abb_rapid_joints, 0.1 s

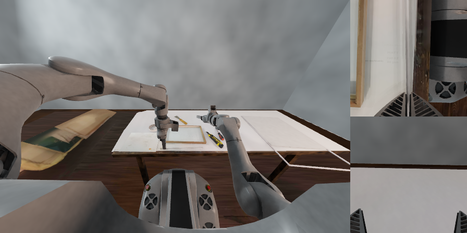R joints -67 0 0 -102 0 -55 1, 512 -232 111, 90 0 -43, 0 -100 0, 119. L joints -15 28 114 -97 -48 61 -45, 233 98 26, -2 0 -100, -100 -6 2, 4. Base. Camera -242 23 547, 87 0 -50, 1 -100 0
T_ROB_R: MoveAbsJ [-67.3,-0.1,0.3,-102.1,-0.2,-54.5,0.6], vmax, fine, tool0;
T_ROB_R: g_MoveTo 118.8;
T_ROB_L: MoveAbsJ [-14.8,28.4,114.0,-96.7,-48.1,60.8,-45.4], vmax, fine, tool0;
T_ROB_L: g_MoveTo 3.6;
Set_base [0.0,0.0,0.0];

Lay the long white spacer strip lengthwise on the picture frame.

T_ROB_L: MoveAbsJ [-17.3,27.8,114.5,-96.1,-47.7,60.6,-48.3], vmax, fine, tool0;
T_ROB_L: g_MoveTo 0.0;
